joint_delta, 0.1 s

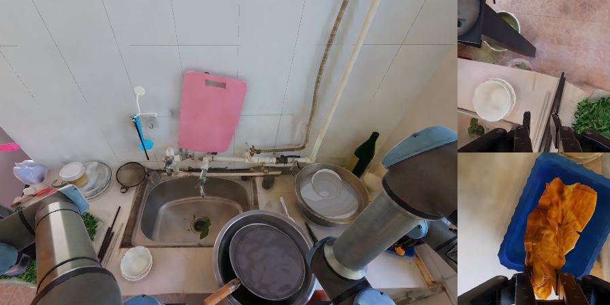R joints 21 -81 137 -146 -90 -242, 264 -594 76, 0 0 -100, -9 -100 0, 25. L joints 132 -105 128 -107 -100 35, 175 568 232, 2 -19 -98, -16 97 -19, 27. Camera -108 74 982, 70 -1 -72, -1 -100 0

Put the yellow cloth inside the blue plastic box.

R500510503489500500475 L500500500500500500499
